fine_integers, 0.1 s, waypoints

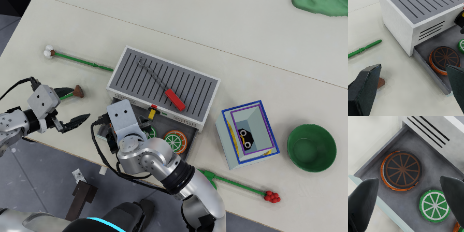R 253 156 63, 42 49 -77, 75 -67 -2, 67. L 243 274 98, 76 -42 -49, -48 -88 1, 71. Camera 135 -28 827, 24 11 -96, 44 -90 0
25266,15569,6299,-24744,-10971,-8833,6725,24288,27387,9844,24367,-6170,14126,7077

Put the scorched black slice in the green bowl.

25041,16409,5804,-24835,-11020,-8937,6776,25382,28472,11221,24584,-5954,14284,7180
